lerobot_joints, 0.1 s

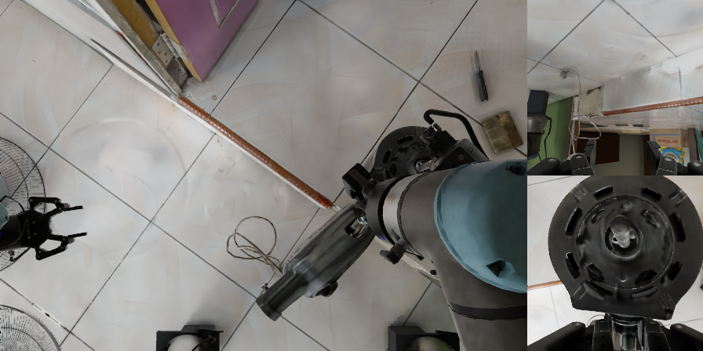R joints 107 -91 74 -72 -90 245, 403 -40 613, 0 0 -100, -73 -68 0, 28. L joints 132 -63 102 -74 -143 151, 368 531 295, 17 -92 -34, 98 18 0, 56. Camera 412 106 1130, 8 1 -100, 1 -100 -1
{"right_j1.pos": 107.5, "right_j2.pos": -91.1, "right_j3.pos": 73.8, "right_j4.pos": -72.4, "right_j5.pos": -90.1, "right_j6.pos": 244.7, "right_grip.pos": 32, "left_j1.pos": 131.9, "left_j2.pos": -62.8, "left_j3.pos": 101.6, "left_j4.pos": -73.7, "left_j5.pos": -142.9, "left_j6.pos": 151.2, "left_grip.pos": 64}

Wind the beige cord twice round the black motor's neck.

{"right_j1.pos": 105.4, "right_j2.pos": -88.9, "right_j3.pos": 63.7, "right_j4.pos": -64.9, "right_j5.pos": -90.2, "right_j6.pos": 255.0, "right_grip.pos": 0, "left_j1.pos": 131.9, "left_j2.pos": -62.8, "left_j3.pos": 101.6, "left_j4.pos": -73.7, "left_j5.pos": -142.9, "left_j6.pos": 151.2, "left_grip.pos": 65}
